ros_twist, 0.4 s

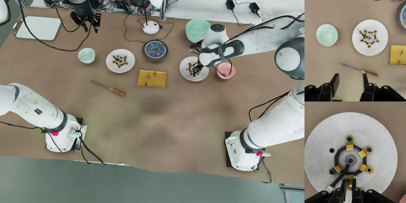R 455 -274 77, -1 0 -100, 61 -79 -1, 14. L 422 352 384, 0 0 -100, 2 -100 0, 46. Camera -230 -12 1044, 40 3 -92, 9 -100 1

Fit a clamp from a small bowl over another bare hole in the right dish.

right_twist: {linear: {x: -0.002, y: -0.001, z: -0.012}, angular: {x: 0.00, y: 0.00, z: 0.00}}
right_gripper: {position: 0.000}
left_twist: {linear: {x: 0.000, y: 0.000, z: 0.000}, angular: {x: 0.00, y: 0.00, z: 0.00}}
left_gripper: {position: 0.045}
